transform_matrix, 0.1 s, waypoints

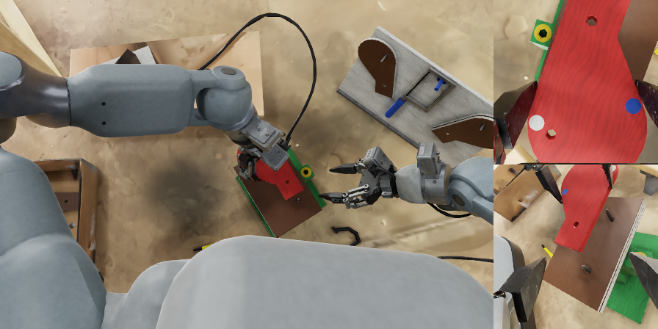R 270 -117 249, 2 81 -59, 84 -33 -43, 75. L 303 8 209, -18 -34 -92, -84 55 -4, 84. Camera 103 41 1190, 20 2 -98, 11 -99 0
right matrix: 0.541 0.841 0.018 0.270 0.489 -0.332 0.807 -0.117 0.684 -0.428 -0.591 0.249; gripper: 0.075
left matrix: -0.520 -0.835 -0.179 0.303 -0.766 0.548 -0.336 0.008 0.379 -0.038 -0.925 0.209; gripper: 0.084

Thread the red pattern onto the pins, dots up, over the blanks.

right matrix: 0.294 0.938 0.183 0.241 0.566 -0.325 0.757 -0.109 0.770 -0.119 -0.627 0.258; gripper: 0.090
left matrix: -0.495 -0.844 -0.206 0.302 -0.777 0.536 -0.332 0.011 0.390 -0.004 -0.921 0.200; gripper: 0.044
